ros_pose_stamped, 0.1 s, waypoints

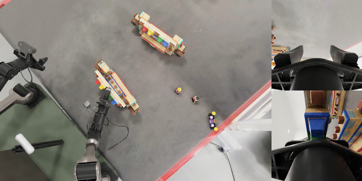R 334 0 187, 89 45 -1, -2 2 -100, 31. L 195 355 214, 59 17 -79, -27 96 0, 72. Camera 304 -226 1498, 10 10 -99, 74 -68 0
right_pose: {position: {x: 0.3338, y: 0.0003, z: 0.1868}, orientation: {x: -0.599, y: 0.380, z: -0.363, w: 0.604}}
right_gripper: {position: 0.0309}
left_pose: {position: {x: 0.1946, y: 0.3549, z: 0.2142}, orientation: {x: -0.128, y: 0.937, z: 0.046, w: 0.321}}
left_gripper: {position: 0.0721}

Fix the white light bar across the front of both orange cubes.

right_pose: {position: {x: 0.3356, y: -0.0004, z: 0.1799}, orientation: {x: -0.605, y: 0.385, z: -0.358, w: 0.598}}
right_gripper: {position: 0.0179}
left_pose: {position: {x: 0.1945, y: 0.3556, z: 0.2143}, orientation: {x: -0.124, y: 0.937, z: 0.045, w: 0.323}}
left_gripper: {position: 0.0727}
